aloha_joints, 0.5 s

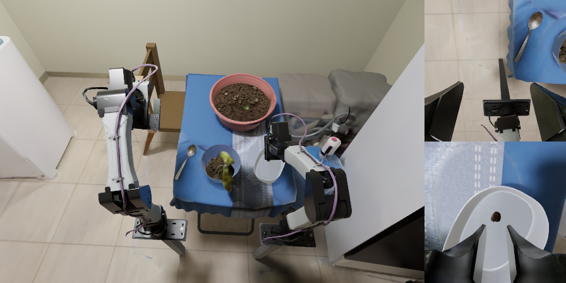R joints 10 86 48 -20 4 5, 326 -203 59, 53 2 -85, 6 -100 1, 26. L joints 11 86 111 -87 6 11, 279 291 317, 48 -2 -88, -3 -100 1, 87. Camera -176 32 988, 52 3 -86, 4 -100 0
[0.186, 1.502, 1.940, -1.518, 0.106, 0.184, 1.00, 0.169, 1.501, 0.832, -0.347, 0.064, 0.082, 0.30]

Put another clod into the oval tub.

[0.186, 1.502, 1.940, -1.518, 0.106, 0.184, 1.00, 0.212, 1.714, 1.548, -0.983, 0.001, -0.001, 0.31]
